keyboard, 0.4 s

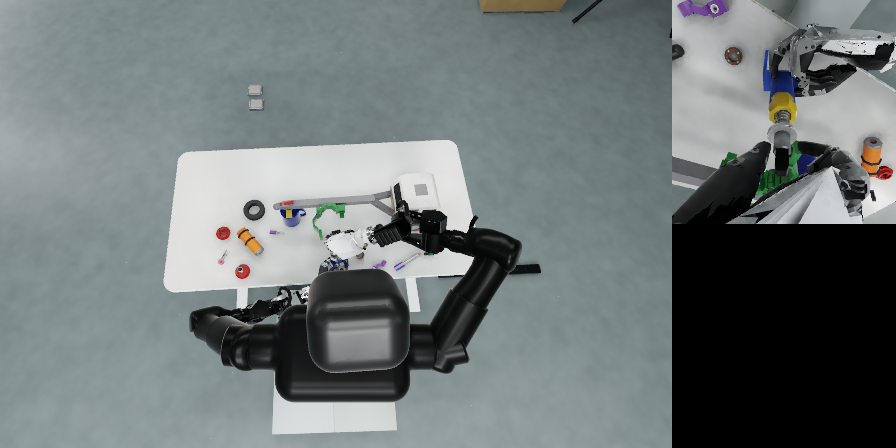R 26 1003 289, -16 96 22, -84 -2 -54, 24, tips -17 121 198, -18 163 214, -29 117 165, -49 121 160, -70 124 156. L 23 1129 290, 24 23 94, 97 3 -26, 32, tips 19 104 206, 21 166 209, 30 114 158, 51 119 153, 72 125 149. Camera 1207, 1 94 35, 100 -1 0

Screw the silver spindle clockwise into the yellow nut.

R> d1 f1 q12 x24 thumb 0 2 -1 index 0 -4 0 L> x32
